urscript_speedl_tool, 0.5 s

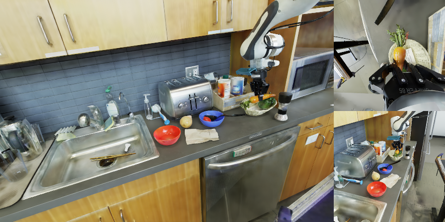R 476 383 857, 2 99 -15, -11 15 98, 30. Camera 493, -5 42 90, 99 12 0

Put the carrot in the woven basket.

speedl(in_tool([0.000, 0.011, 0.079, 0.00, 0.01, 0.00]), a=5)
rq_move(129)
